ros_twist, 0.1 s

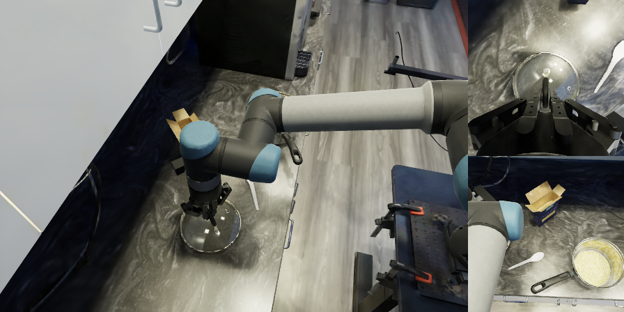R 739 119 84, 0 -1 -100, -73 -69 1, 12. Camera 579 513 836, 14 -61 -78, -97 -23 0

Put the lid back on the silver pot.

twist: {linear: {x: -0.059, y: -0.133, z: 0.222}, angular: {x: 0.00, y: 0.00, z: 0.00}}
gripper: {position: 0.000}
